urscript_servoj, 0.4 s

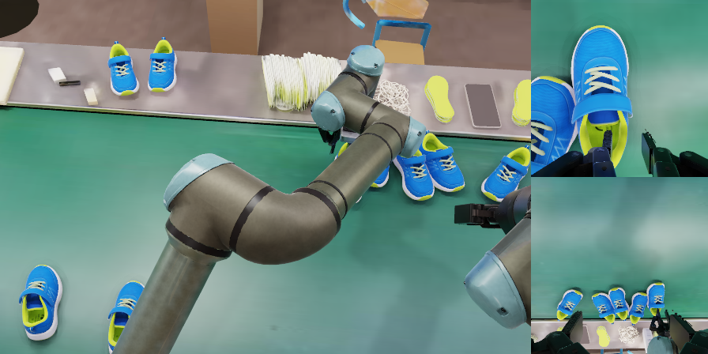R joints 45 -127 112 -94 -70 -41, 370 -268 432, 46 2 -89, -1 100 2, 88. L joints 60 -38 55 -106 -87 -28, 766 -61 72, 1 7 -100, 4 100 7, 33. Camera -109 51 1213, 56 5 -83, 9 -100 0
servoj([0.7875, -2.2199, 1.9473, -1.6439, -1.2283, -0.7230]) # right
rq_move(0) # right
servoj([1.0417, -0.6703, 0.9612, -1.8435, -1.5123, -0.4814]) # left
rq_move(159) # left

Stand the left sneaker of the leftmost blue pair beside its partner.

servoj([1.0416, -0.6611, 0.9716, -1.8613, -1.5126, -0.4822]) # left
